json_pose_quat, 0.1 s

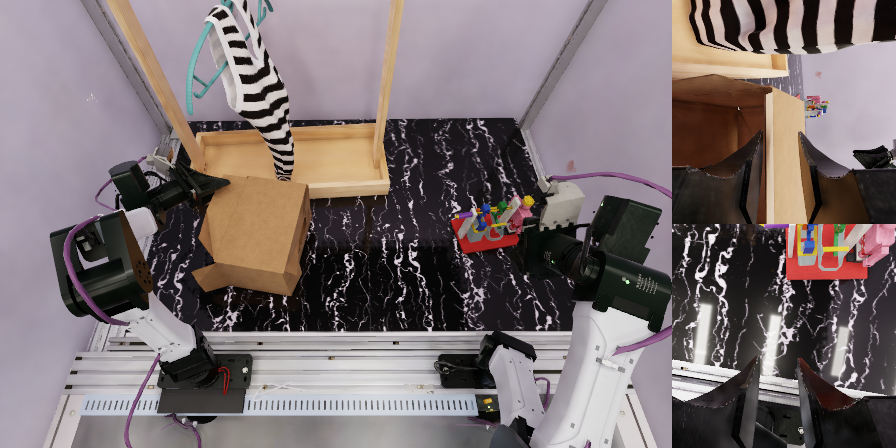R 170 -323 252, 69 13 -71, 18 -98 -1, 30. L 400 291 164, 68 -71 -18, -8 -32 95, 30. Camera -118 7 853, 51 2 -86, 0 -100 -2
{"right": {"position": [0.170, -0.323, 0.252], "rotation": [0.036, -0.921, -0.080, -0.380], "gripper": 0.030}, "left": {"position": [0.400, 0.291, 0.164], "rotation": [0.555, 0.745, 0.186, 0.321], "gripper": 0.030}}

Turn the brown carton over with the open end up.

{"right": {"rotation": [0.036, -0.921, -0.081, -0.380]}, "left": {"position": [0.399, 0.289, 0.154], "rotation": [0.549, 0.748, 0.201, 0.316]}}
